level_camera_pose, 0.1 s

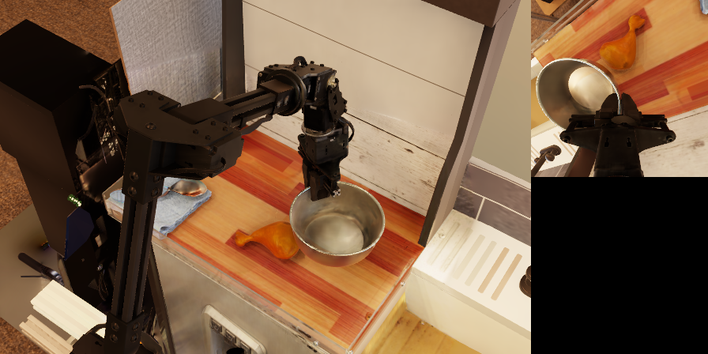R 66 695 588, 5 99 -16, -39 17 90, 4. Camera 775, 0 75 66, 100 0 0
R516674397505599484461517590004

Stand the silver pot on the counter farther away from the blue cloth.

R518678394506598483459518590000
